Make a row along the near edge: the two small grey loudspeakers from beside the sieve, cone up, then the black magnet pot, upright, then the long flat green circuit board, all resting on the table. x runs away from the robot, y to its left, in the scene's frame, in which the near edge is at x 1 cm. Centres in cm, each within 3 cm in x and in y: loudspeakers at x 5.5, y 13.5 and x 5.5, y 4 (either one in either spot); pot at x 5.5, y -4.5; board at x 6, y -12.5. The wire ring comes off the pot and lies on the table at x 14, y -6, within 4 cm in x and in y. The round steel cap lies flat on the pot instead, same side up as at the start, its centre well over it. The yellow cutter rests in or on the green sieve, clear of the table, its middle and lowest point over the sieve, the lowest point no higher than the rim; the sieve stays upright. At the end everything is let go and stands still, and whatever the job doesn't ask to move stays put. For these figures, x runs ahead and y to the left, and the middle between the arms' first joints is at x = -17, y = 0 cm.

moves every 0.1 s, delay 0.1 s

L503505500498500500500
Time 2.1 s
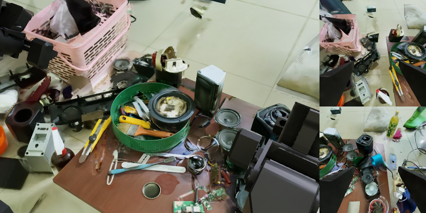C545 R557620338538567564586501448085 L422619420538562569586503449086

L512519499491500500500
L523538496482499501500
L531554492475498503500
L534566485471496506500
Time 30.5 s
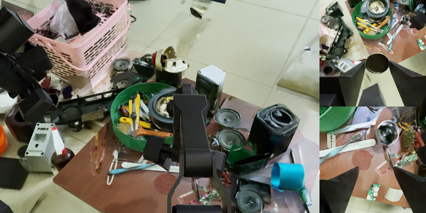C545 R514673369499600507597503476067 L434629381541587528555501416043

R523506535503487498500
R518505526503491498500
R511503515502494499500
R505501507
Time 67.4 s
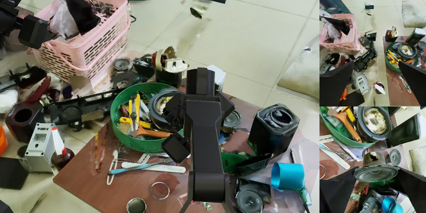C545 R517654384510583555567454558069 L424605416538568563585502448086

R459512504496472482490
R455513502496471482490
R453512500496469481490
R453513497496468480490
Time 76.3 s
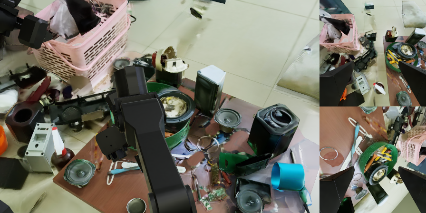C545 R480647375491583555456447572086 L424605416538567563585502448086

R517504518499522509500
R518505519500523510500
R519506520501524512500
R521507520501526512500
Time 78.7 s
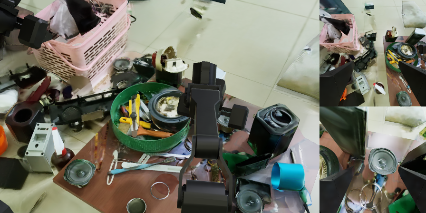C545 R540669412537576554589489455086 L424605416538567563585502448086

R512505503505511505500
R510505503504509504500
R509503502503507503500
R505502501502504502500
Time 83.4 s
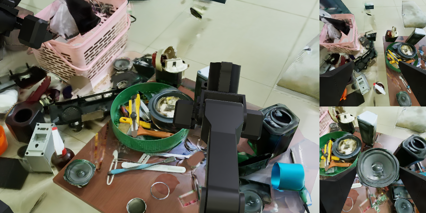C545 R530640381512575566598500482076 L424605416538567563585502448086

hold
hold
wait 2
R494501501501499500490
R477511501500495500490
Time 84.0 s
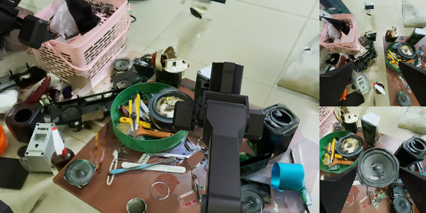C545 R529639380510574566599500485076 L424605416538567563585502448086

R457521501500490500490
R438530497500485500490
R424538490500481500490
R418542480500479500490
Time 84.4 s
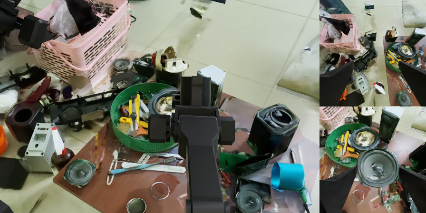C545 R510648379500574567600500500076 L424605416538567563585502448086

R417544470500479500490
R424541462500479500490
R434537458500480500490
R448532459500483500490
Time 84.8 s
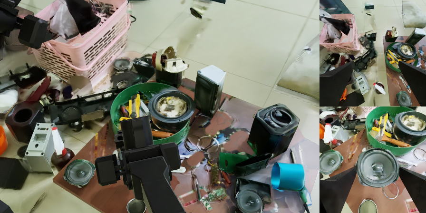C545 R475667364478575563595500532076 L424605416538567563585502448086

R461524465501487500490
R478515477500492500490
R491505491500497500490
hold
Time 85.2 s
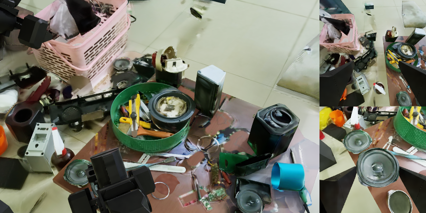C545 R464673354470574560590500544076 L424605416538567563585502448086

hold
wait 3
R501506501
R500513500
R500516500
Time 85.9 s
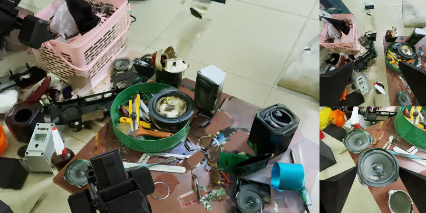C545 R464674354470574560590500544076 L424605416538567563585502448086

R500510499500500500514
R500503500500500500511
R500501500500500500511
hold
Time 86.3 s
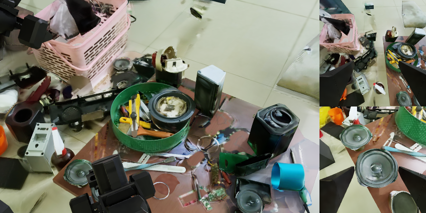C545 R464677355470574561590500544088 L424605416538567563585502448086

hold
hold
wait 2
R502488495
R504473493
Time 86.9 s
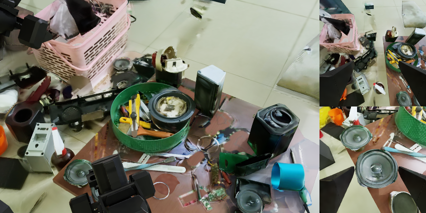C545 R464677354470574561590500544086 L424605416538567563585502448086

R522465491500506500500
R539464492501512500500
R548465492501515500500
R548465492501516500500
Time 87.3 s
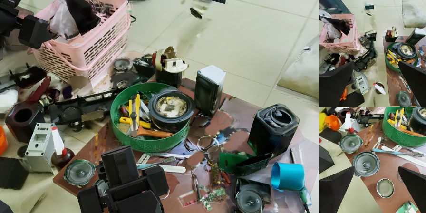C545 R477662351478573564595500532086 L424605416538567563585502448086

R548463491501516500500
R548463492502516500500
R548464491502516500500
R548464492501516500500
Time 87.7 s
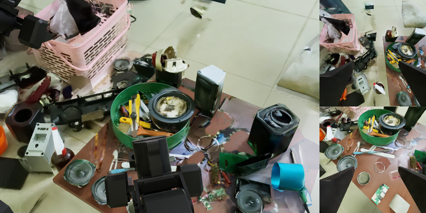C545 R494649348492572569599500513086 L424605416538567563585502448086

R548464492501515500500
R548464491501515500500
R548464491501516500500
R548463491502516500500
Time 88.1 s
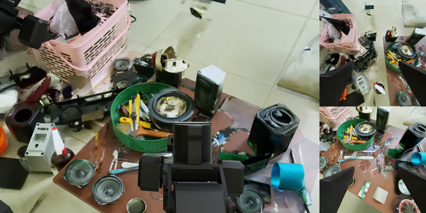C545 R517633344509571569599500487086 L424605416538567563585502448086

R548464491501516499500
R548464491501515499500
R548463491501515500500
R548464491502515500500
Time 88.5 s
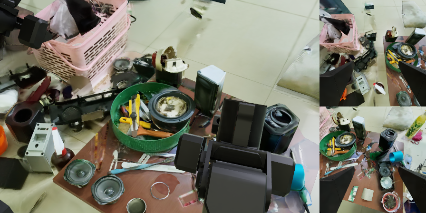C545 R534620341523570567595499468086 L424605416538567563585502448086

R547464491502515500500
R547464491501516500500
R528479495500509500500
R509493499
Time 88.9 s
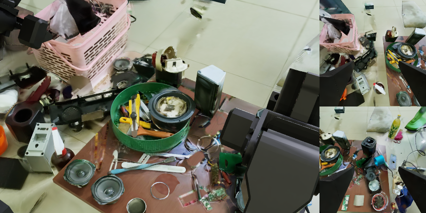C545 R554605337538569562586500448086 L424605416538567563585502448086

hold
hold
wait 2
R500501502500501501500
R501504508500502503500
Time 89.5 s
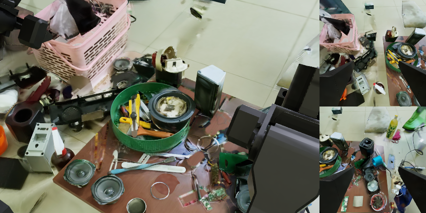C545 R553606338537569562586500449086 L424605416538568563585502448086

R501507515500504506500
R502511522500506510500
R502515530500508513500
R502521536499510515500
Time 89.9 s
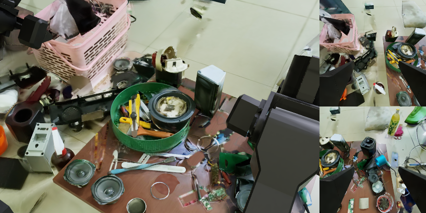C545 R554609344534573560582508443086 L424605416538568563585502448086

R500526540499512516500
R498531544499514518500
R496536546497515518500
R493542547496516518500
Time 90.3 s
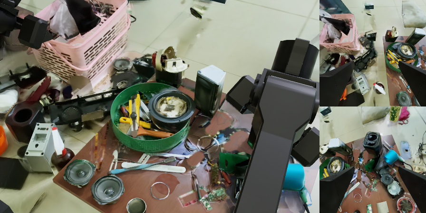C545 R554621361526581553567524430086 L424605416538568563585502448086

R489546546496517517500
R487551544495518516500
R485553541495519514500
R483555537495518513500
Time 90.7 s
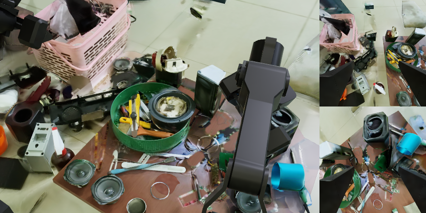C545 R549644380517590540538532413086 L424605416538568563585502448086

R481555532494518512500
R481553527494516510500
R482549521495515508500
R484543517496513506500
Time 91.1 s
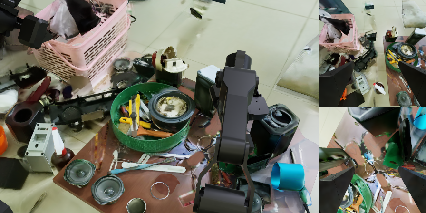C545 R543664389513594530515528405086 L424605416538568563585502448086

R487537512496511505500
R490526508497508503500
R494515504498505502500
R498505503
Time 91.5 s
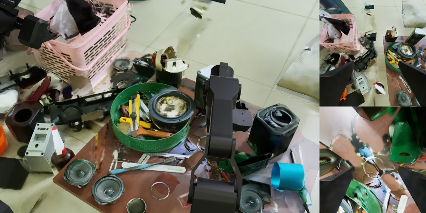C545 R537677393511596524501524403086 L424605416538568563585502448086

R500501501
hold
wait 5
R500502500
R501503500501501499500
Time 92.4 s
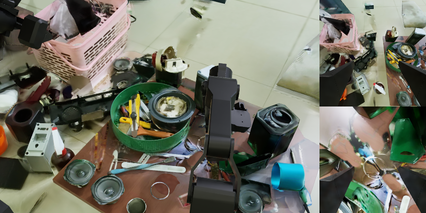C545 R537678394511597524499524403086 L424605416538568563585502448086

R499504500
R501503501502501500500
R500503501
R500505501502501500500
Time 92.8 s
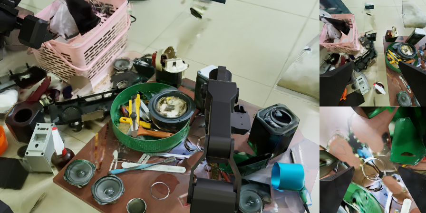C545 R538680394512596525499525403086 L424605416538568563585502448086

R500504501
R500504501502501499500
R500504500
R500504500502501499500
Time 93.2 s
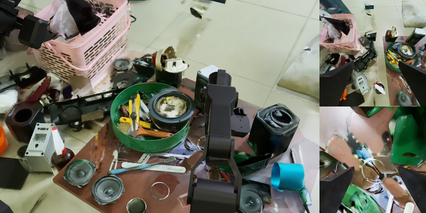C545 R538682394513596527498527404086 L424605416538567563585502448086

R501502501
hold
R501500501
R503500501
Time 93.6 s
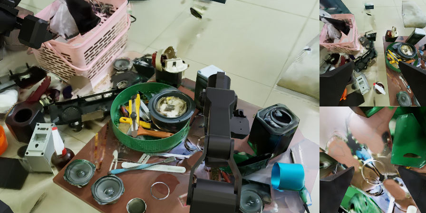C545 R538683394514595528497529404086 L424605416538567563585502448086

R504500502
R504500502
R504500501
R503500501
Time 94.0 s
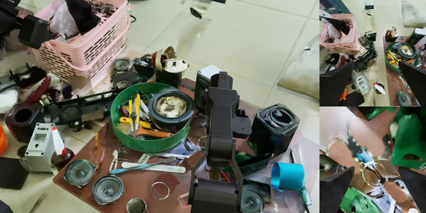C545 R539683394514595528497529404086 L424605416538567563585502448086

R503500502
R504500502
R504499501
R504500501
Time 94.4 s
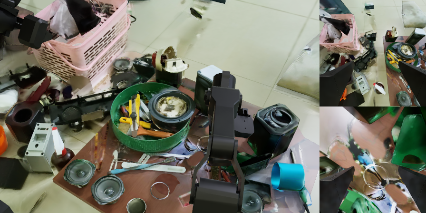C545 R541683395514595528497529404086 L424605416538567563585502448086

R504500502
R505500501
R504499502
R504500502
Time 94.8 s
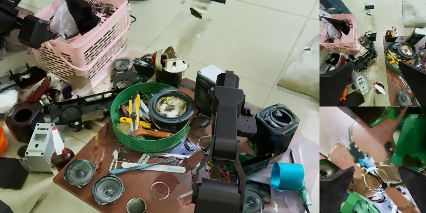C545 R543683395514595528497529404086 L424605416538567563585502448086

R503499501
hold
hold
hold
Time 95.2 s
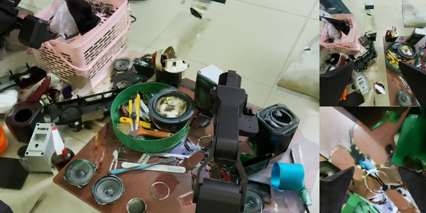C545 R544683396514595528497529404086 L424605416538567563585502448086

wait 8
R494485495
R487470490
R482459480501493497500
R481457472501485494500
R493464468501483490500
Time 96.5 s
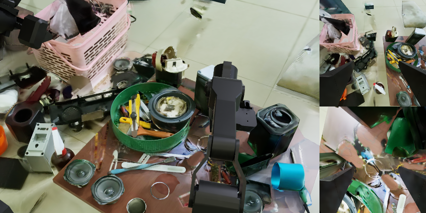C545 R538668389515594530507529405086 L424605416538567563585502448086

R505471467501485488500
R512475467501487487500
R512475468501486487500
R512473469502486487500
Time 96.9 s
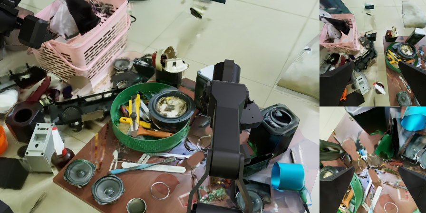C545 R540657378522591535528528408086 L424605416538568563585502448086

R511474468502486487500
R511474467501487487500
R511474468501487487500
R511473468502486487500
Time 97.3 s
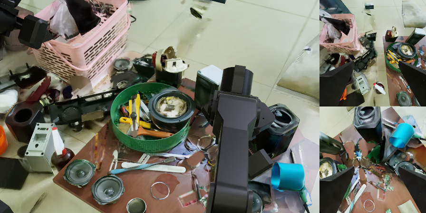C545 R544646366530586542550524417086 L424605416538568563585502448086

R511473468502486487500
R511473468502486487500
R511473468501486487500
R510474468501486488500
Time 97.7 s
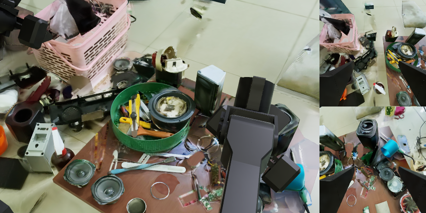C545 R548634353535578551569515429086 L424605416538568563585502448086

R510474468502487488500
R510474469502486487500
R510473469502486487500
R506483481501492492500
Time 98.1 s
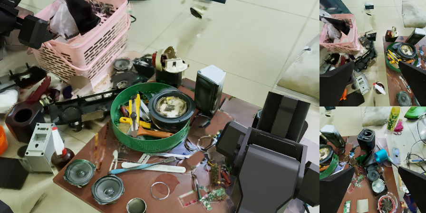C545 R553621339537570561585502447086 L424605416538568563585502448086

R502496493500497498500
hold
hold
hold
